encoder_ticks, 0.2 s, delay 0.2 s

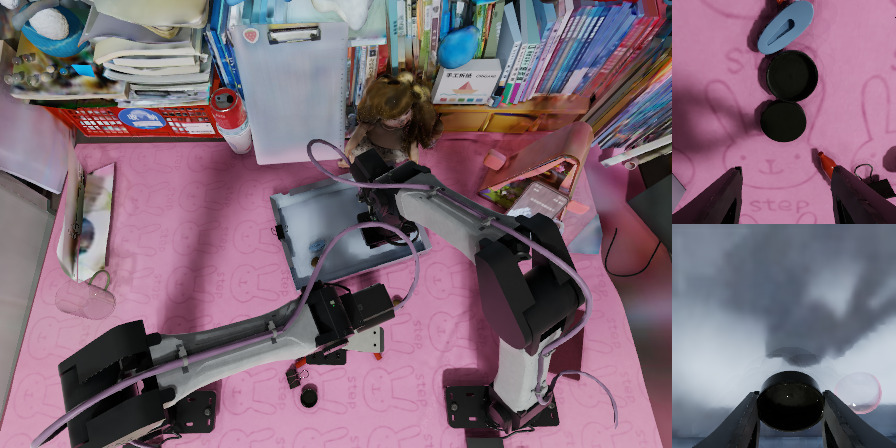R joints 31 119 83 -54 0 15, 330 -110 34, 1 1 -100, 28 -96 0, 31. L joints -68 106 72 -56 0 24, 124 5 62, 1 0 -100, -100 3 -1, 44. Camera 48 -6 822, 37 -1 -93, -2 -100 0
2404,3399,2996,1438,2050,2218,31,1275,3252,2865,1412,2044,2319,44

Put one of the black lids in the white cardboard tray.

2413,3419,2980,1458,2050,2231,18,1274,3273,2876,1413,2047,2321,45
